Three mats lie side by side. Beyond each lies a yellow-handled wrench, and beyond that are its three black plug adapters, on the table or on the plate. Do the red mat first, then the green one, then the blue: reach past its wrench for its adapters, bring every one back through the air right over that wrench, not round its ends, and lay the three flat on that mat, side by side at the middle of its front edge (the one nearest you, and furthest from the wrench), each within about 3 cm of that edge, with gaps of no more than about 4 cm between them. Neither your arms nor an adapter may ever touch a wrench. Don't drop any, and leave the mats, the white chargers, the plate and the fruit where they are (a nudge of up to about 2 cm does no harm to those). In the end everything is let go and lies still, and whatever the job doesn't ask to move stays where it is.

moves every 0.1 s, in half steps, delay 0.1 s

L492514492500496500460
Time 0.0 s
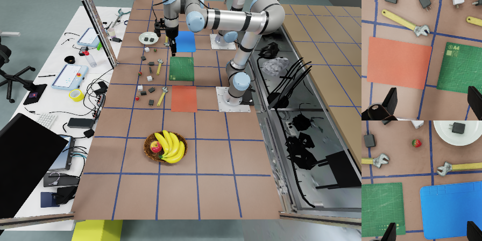C561 R487672586496600503505497600088 L490666465500600503483497598089

L482526485500494500460
L459560463500478500460
L436592446498464500490
L416622426498440500475
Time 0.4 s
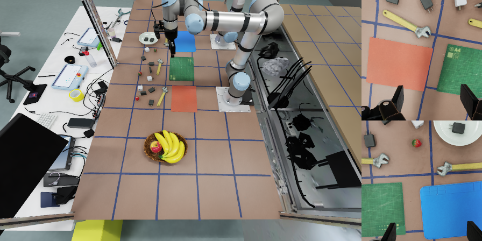C561 R487672586496600503505497600088 L486672461500600503475497597053

L401646413498420500491
L391660403498400500500
L387668397496386500500
L385674395496378498500
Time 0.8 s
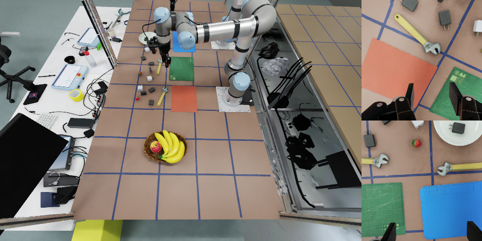C561 R487672586496600503505497600088 L475687452499600503446498584049

L385676395496374498500
L387680397498376498500
L389684399498382498500
L399680407498398498500
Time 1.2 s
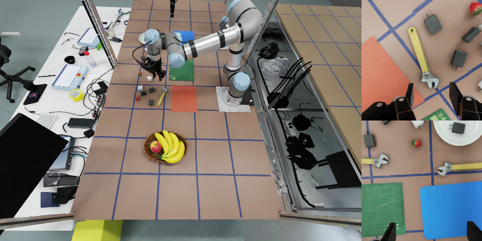C561 R487672586496600503505497600088 L461709440499600501411499546049

L405676415498414498500
L424658432498438498500
L438642446500458500500
L459614463500476500500
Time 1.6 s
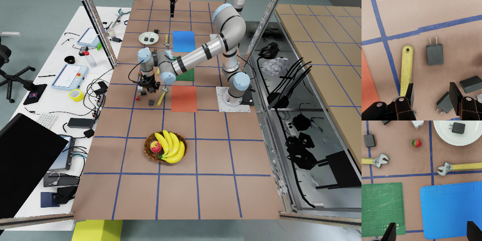C561 R487672586496600503505497600088 L451729430500600500401500515049

L473588475500488500500
L484558486
L492534492
L496520496
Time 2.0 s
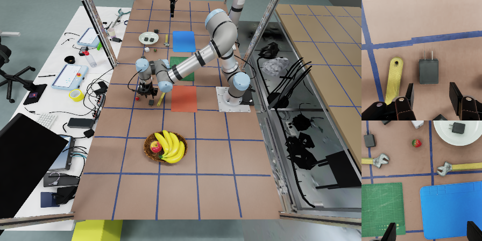C561 R487672586496600503505497600088 L447739428500600500400500510049

L498510498
L500506498
hold
hold
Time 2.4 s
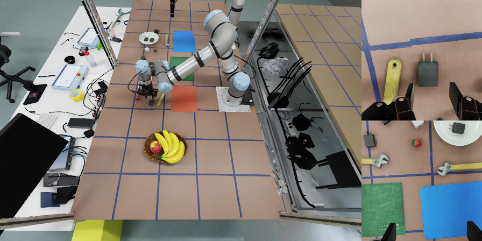C561 R487672586496600503505497600088 L447740427500600500400500509049

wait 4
L500514500
L500530502
L502552502
L502570502500498500500
L504574502
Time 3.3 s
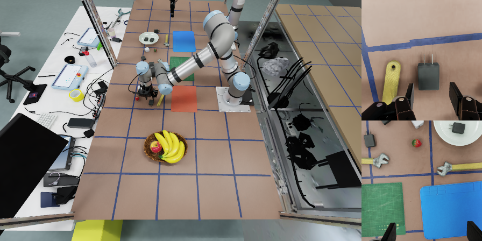C561 R487672586496600503505497600088 L447745427500600500400500509049

L504572500
L502560500
L502548500
L502532500
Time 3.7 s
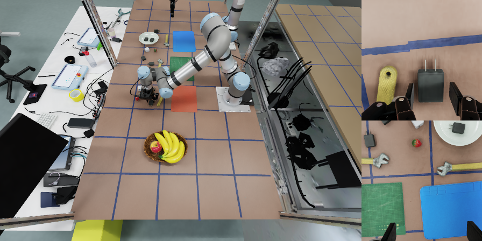C561 R487672586496600503505497600088 L448752427500600500400500509049

L500520500
L500508500500500500473
L500502500500500500473
L500498500500500500473
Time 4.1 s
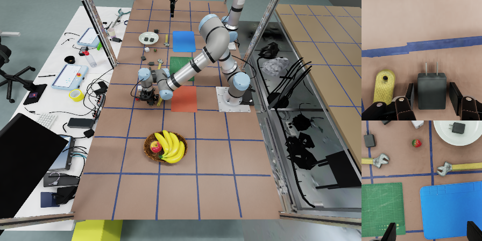C561 R487672586496600503505497600088 L448755427500600500400500508049

hold
L500498500500500500487
L500498500500500500487
L500482500500500500487
L500468500
L510428504500506500490
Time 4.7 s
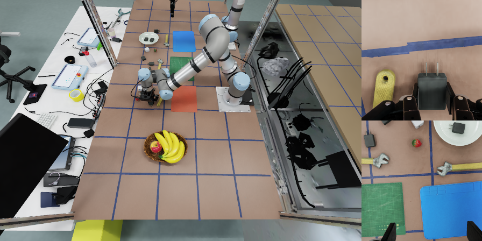C561 R487672586496600503505497600088 L448753427501600500400501508035

L520392505500512502490
L569392516500534502490
L615404525500556502490
L659434521500584500490
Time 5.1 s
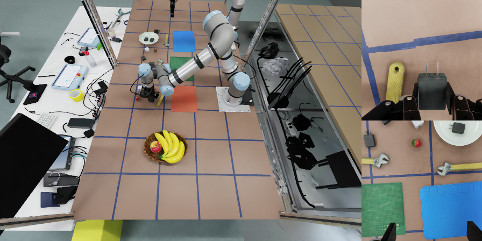C561 R487672586496600503505497600088 L455742429500600500402500520035

L689460514500604500490
L704478504500624500490
L712490496500636502490
L716496490500642502490
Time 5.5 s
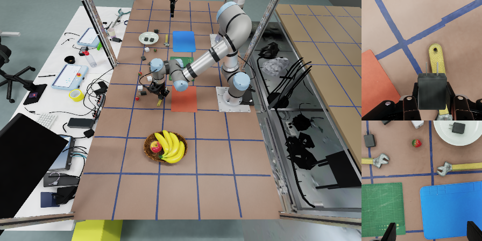C561 R487672586496600503505497600088 L475738430501600500418500557035

L718500485500644502490
L718506483500636502490
L716512484500628500490
L702522484500606500490
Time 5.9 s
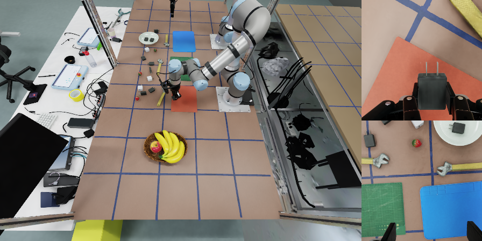C561 R487672586496600503505497600088 L502738428500600500464500593035

L690532484500588500490
L660548487500560500490
L634562488500538500490
L594570493500520502490
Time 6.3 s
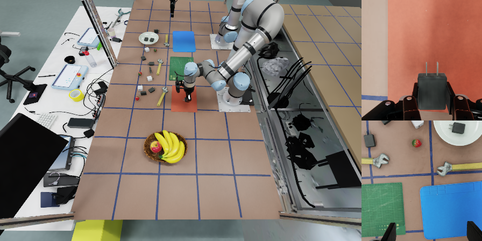C561 R487672586496600503505497600088 L525743426500600500498500600035

L562574496500510502490
L536564497
L518554499
L508536500
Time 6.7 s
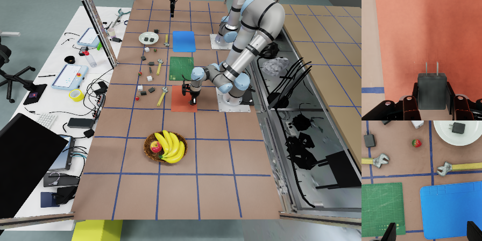C561 R487672586496600503505497600088 L531751425500600500501500600035

L504522500
L502512500500500500514
L500506500500500500514
L500504500500500500514
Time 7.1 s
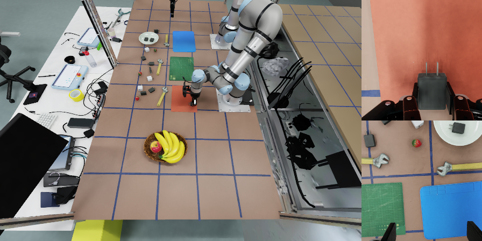C561 R487672586496600503505497600088 L531753425500600500501500600035

L500502500500500500514
L500502500500500500508
hold
hold
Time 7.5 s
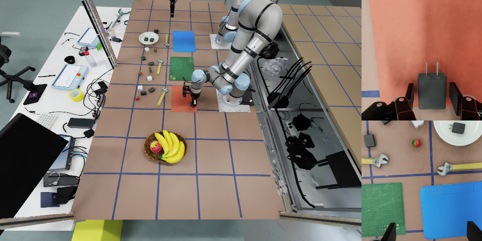C561 R487672586496600503505497600088 L531753426500600501501499600049

L500482500
L500466500
L476432509500498500500
L453402517498494500500
L407398537498484500510
L368404552498476500510
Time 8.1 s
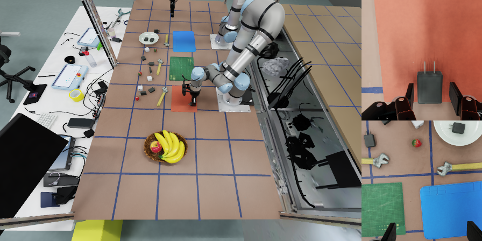C561 R487672586496600503505497600088 L528746427500600500499500600049

L334426567500464500510
L312448576500456500510
L300468582500448500500
L294482586500444500500
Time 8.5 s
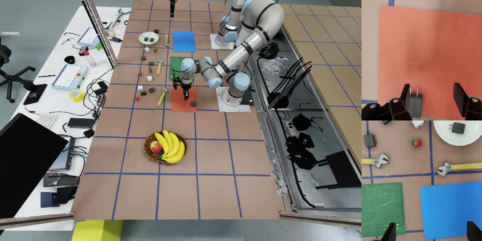C561 R487672586496600503505497600088 L505737435500600500481500598059

L290492586500442500500
L291496588500440500500
L289500588500442500500
L291502588500446500500
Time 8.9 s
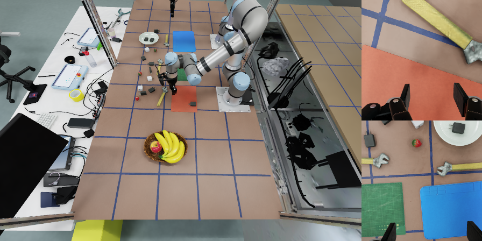C561 R487672586496600503505497600088 L480736445500600500458500591059

L300506584500454500500
L310508580500462500500
L338514569500474500500
L360516558500484500500
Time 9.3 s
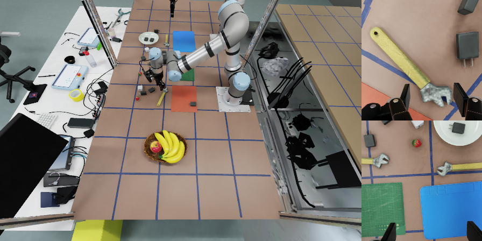C561 R487672586496600503505497600088 L457737454500600500443500582059

L397520543500490500500
L425520532
L455516519
L472510513
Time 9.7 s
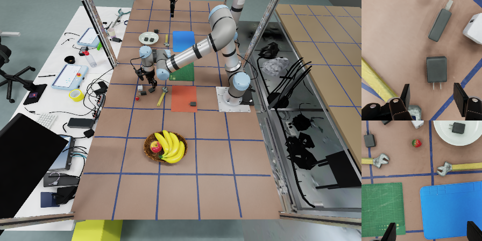C561 R487672586496600503505497600088 L447739458500600500441500581059

L486506506
L492502504
L496500502
hold
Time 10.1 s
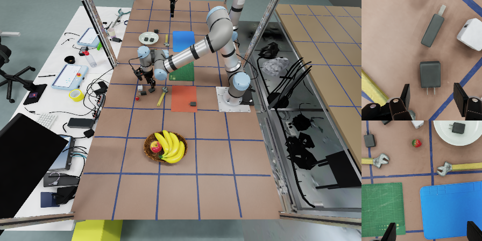C561 R487672586496600503505497600088 L446740459500600500441500580059

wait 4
L502514500
L500530500500496500500
L500552500
L502572500500492500500
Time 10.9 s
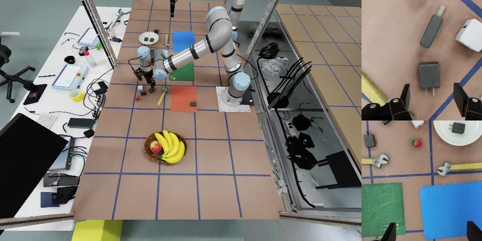C561 R487672586496600503505497600088 L445743459500600500440500580059

L502576500500494500500
L502574500
L502560500
L502548500
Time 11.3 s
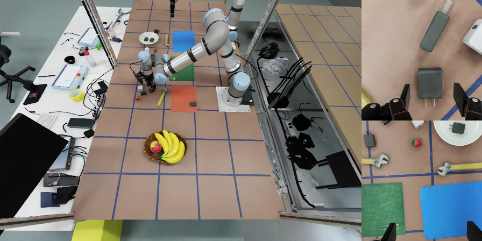C561 R487672586496600503505497600088 L445751459500600500438500579059

L502532500
L502522500
L502512500500500500464
L502504500500500500463
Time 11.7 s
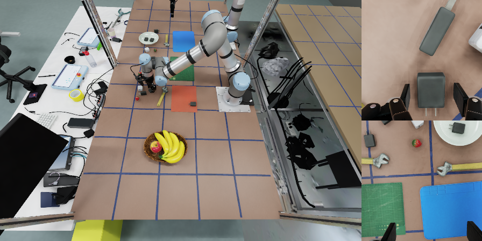C561 R487672586496600503505497600088 L445754459500600500438500579059

L502502500500500500464
hold
L502500500500500500478
L502500500500500500487
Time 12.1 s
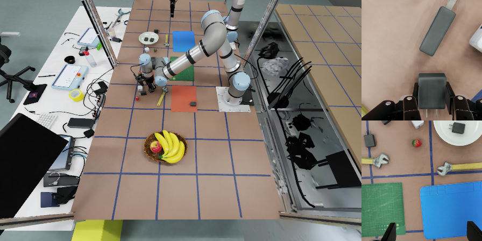C561 R487672586496600503505497600088 L445754459500600500438500579035

L502500500500500500487
L502482500500500500487
L502464500
L524424497500504500490
L544388493500508500490
L596392487500520502490
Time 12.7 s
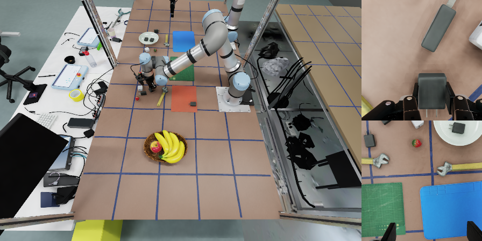C561 R487672586496600503505497600088 L447749459500600500439500579035

L647410480500532500490
L687440480500546500490
L714464482500558500490
L726480485500566500490
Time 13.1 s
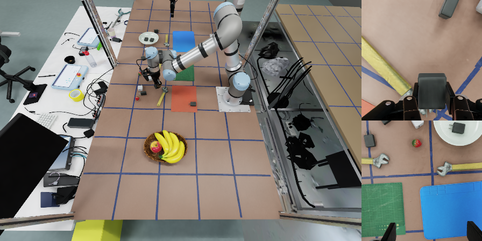C561 R487672586496600503505497600088 L468738457500600500454500589035

L734490489500572500490
L736498493500572500490
L738502497500570502490
L728514499500560502490
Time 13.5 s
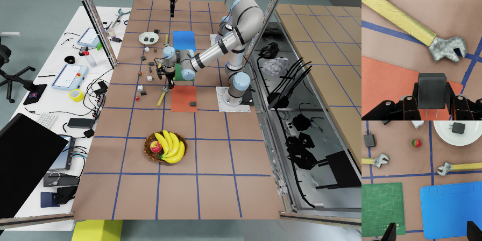C561 R487672586496600503505497600088 L493738456500600500478500598035

L718524499500552502490
L688544500500538500490
L662560501500526500490
L616572501500514500490
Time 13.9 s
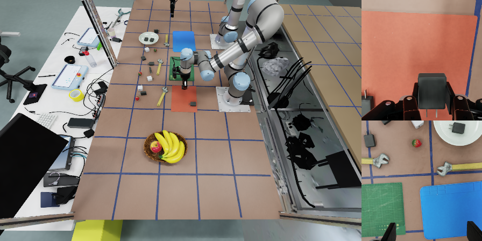C561 R487672586496600503505497600088 L520742456500600500499500600035

L578578500500508500490
L546570499
L524560499
L512542500
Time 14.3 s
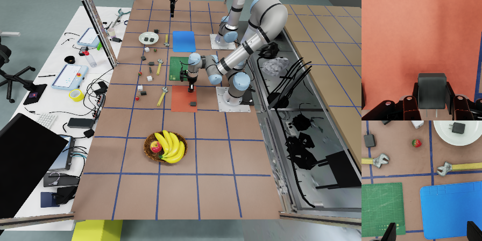C561 R487672586496600503505497600088 L527751456500600500501500600035

L506526500
L502514498500500500514
L500506498500500500514
L500504498500500500514
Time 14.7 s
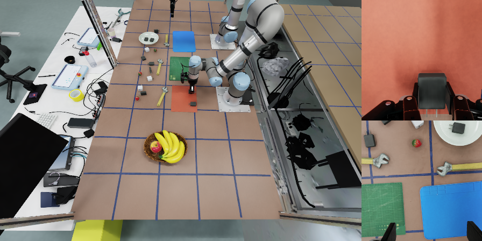C561 R487672586496600503505497600088 L528753456500600500502500600038

L500502498500500500514
L500500500500500500508
hold
hold
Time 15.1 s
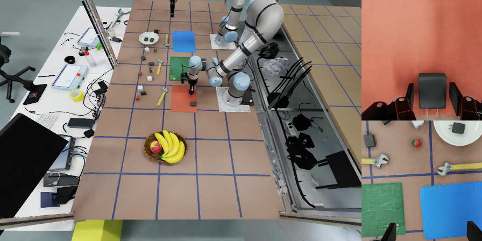C561 R487672586496600503505497600088 L528753456500600500502500600049

L500484500
L500468500
L482428501500492504500
L464394499498484508500
L416384501497462518519
L374382502497440526519
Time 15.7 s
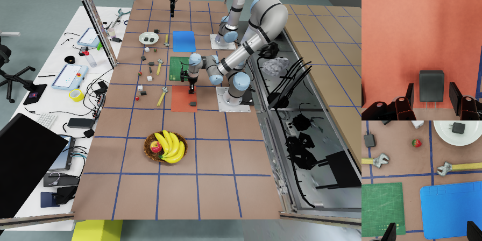C561 R487672586496600503505497600088 L524743456497600500495500600049

L334404503491416536519
L306426502487396544519
L294452502477382549505
L288470500472372551500
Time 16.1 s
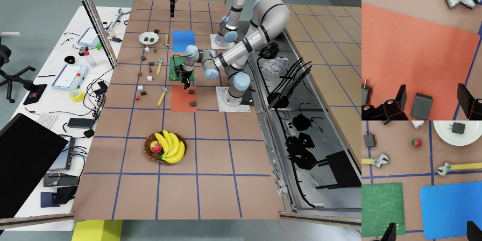C561 R487672586496600503505497600088 L503733456483598490456502590068

L288482502463366549500
L290488502455364547500
L288492502449362542500
L286494504443362536500
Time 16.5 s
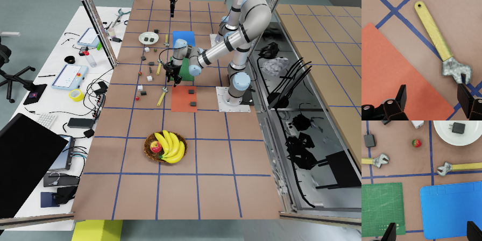C561 R487672586496600503505497600088 L478732455480591463415503553068

L282498505441368526500
L276498505441374518500
L282502507446392512500
L292504506454408507500
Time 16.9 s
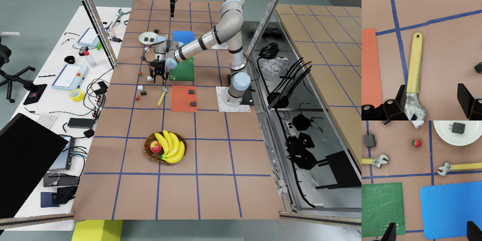C561 R487672586496600503505497600088 L453732455500578438400503504068

L322508505466436503500
L350514505478460503500
L392518503488478500500
L424520502494488500500
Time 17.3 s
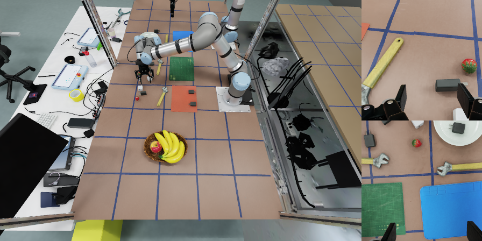C561 R487672586496600503505497600088 L433733456513571431402501482068

L454516499496494500500
L474512499
L486506500
L492504500
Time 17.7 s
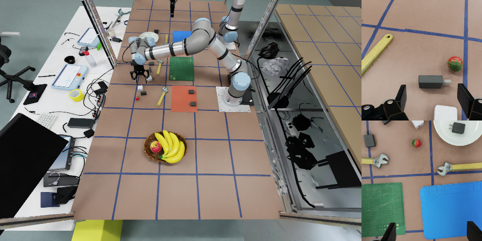C561 R487672586496600503505497600088 L429735456514570430402501481068

L496502500
hold
hold
hold
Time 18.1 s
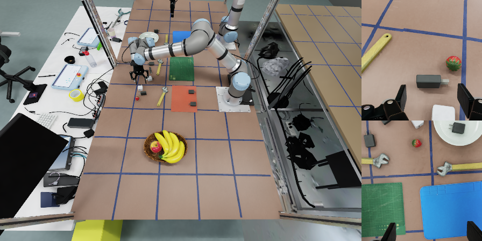C561 R487672586496600503505497600088 L429735456514570430402500480068

hold
L504514492
L506528484502502500500
L507550474
L509566462502504500500
L511568462
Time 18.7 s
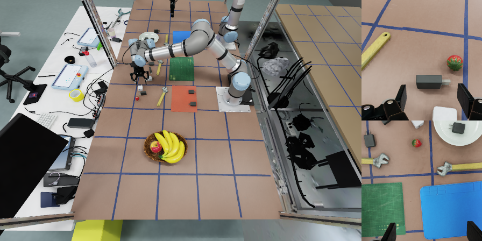C561 R487672586496600503505497600088 L429740454514571431402501481068

L511566462
L509556468
L507546474
L505532482
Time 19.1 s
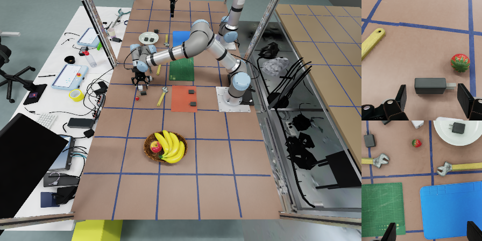C561 R487672586496600503505497600088 L430747450513571431402500482068

L504520490
L502510494500502500464
L502504498500502500464
L502502498500500500464
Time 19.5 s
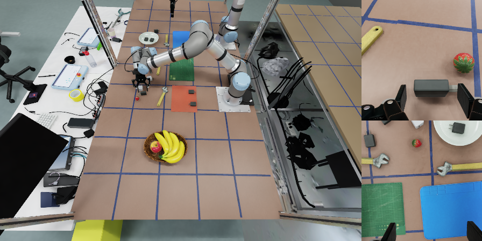C561 R487672586496600503505497600088 L431749449513571430402500482061

L502500500
L500498500500500500478
L500498500500500500487
L500498500500500500487
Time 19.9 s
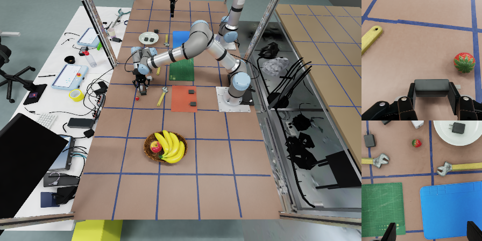C561 R487672586496600503505497600088 L431749449513571430402501482045

L500482500500500500487
L500464500
L524434497504500502490
L548404495510502502490
L600410489530504505490
L644422484548506509490
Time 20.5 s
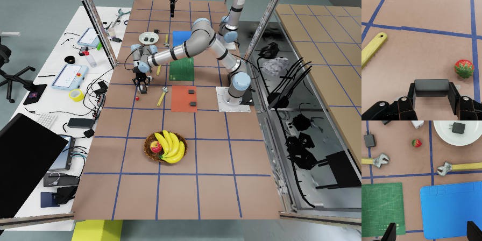C561 R487672586496600503505497600088 L434741448512573432402501483045

L679448481570508512490
L701468480588512513490
L712484482604514515490
L716492486615514517490
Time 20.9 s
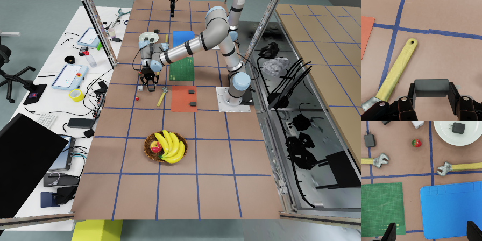C561 R487672586496600503505497600088 L456735445508590457401502486045

L714496488621516516490
L712496490625516516490
L712494492624514514490
L714494492624514514490
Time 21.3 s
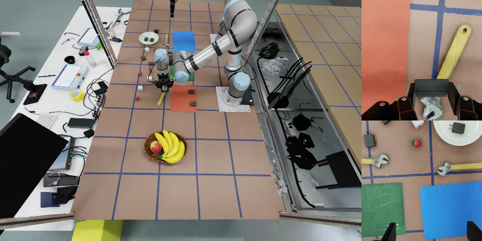C561 R487672586496600503505497600088 L482735442503600506400503493045

L714498490618512510490
L714502490610510511490
L700514488594506507490
L688526488578504508490
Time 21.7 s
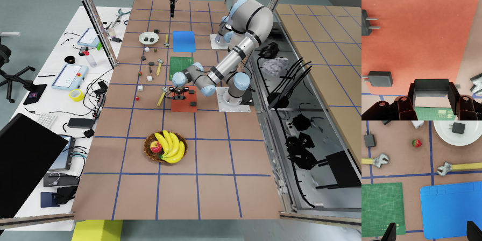C561 R487672586496600503505497600088 L512736440502583555400502500045

L656546489554502506490
L630562492536502505490
L590572495520500503490
L560580498510500502490
